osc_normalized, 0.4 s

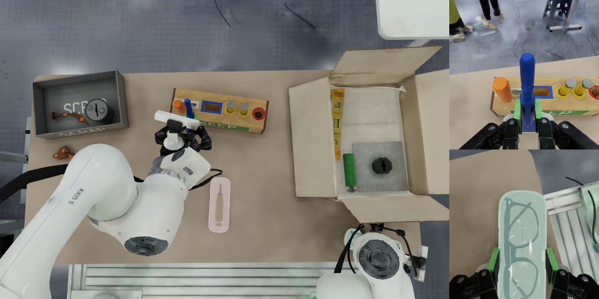R 270 -423 20, -11 -42 -90, -97 26 -1, 60. L 600 94 192, 78 -11 -62, -12 -99 4, 19. Camera 445 -2 904, 11 1 -99, 1 -100 -1

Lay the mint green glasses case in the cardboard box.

[0.000, 0.000, 0.000, 0.000, 0.000, 0.000, 0.53, 0.190, -0.142, 0.039, 0.004, -0.234, -0.020, 1.00]
